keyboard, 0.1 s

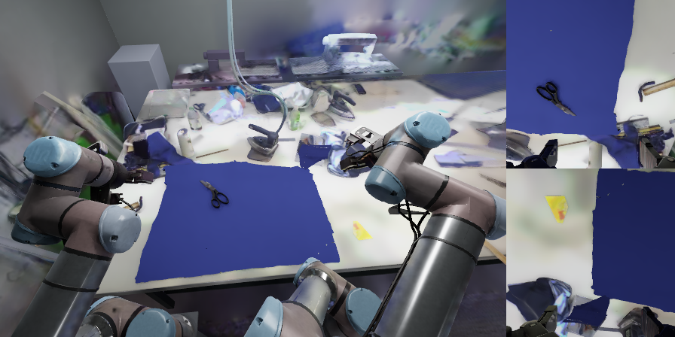R 333 551 501, -3 88 48, -100 2 -9, 88. L -382 544 446, -1 86 51, -100 1 -5, 87. Camera 969, -1 74 67, 100 2 0

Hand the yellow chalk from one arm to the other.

R> d5 f6 w2 k1 e2 j1
